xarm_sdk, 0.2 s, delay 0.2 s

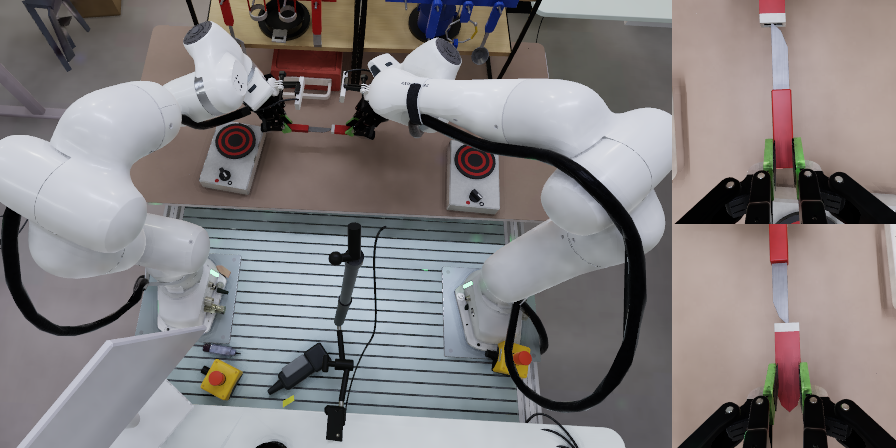R 363 -11 103, 2 56 -83, 100 -3 0, 22. L 364 158 102, -1 -44 -90, -100 4 0, 18. Camera -303 9 1130, 36 1 -93, 4 -100 1
right.set_servo_cartesian([362.7, -10.9, 102.9, 179.9, -33.9, 88.2])
right.set_gripper_position(218)
left.set_servo_cartesian([363.9, 158.4, 102.3, -179.8, -25.8, -92.3])
left.set_gripper_position(174)

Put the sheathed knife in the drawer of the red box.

right.set_servo_cartesian([362.4, -10.6, 103.0, 179.9, -33.9, 88.2])
right.set_gripper_position(2)
left.set_servo_cartesian([365.4, 152.8, 102.5, -179.8, -25.9, -92.3])
left.set_gripper_position(3)
